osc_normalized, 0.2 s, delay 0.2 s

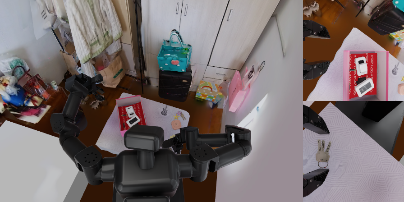R 203 -159 6, -9 26 -96, 95 32 0, 58. L 587 316 170, 8 -42 -90, -98 -19 0, 25. Camera -184 -10 1304, 53 -2 -84, -3 -100 1

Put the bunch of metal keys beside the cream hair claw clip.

[-0.003, -0.013, -0.013, -0.014, -0.001, -0.013, -0.75, 0.000, 0.000, 0.000, 0.000, 0.000, 0.000, 0.36]
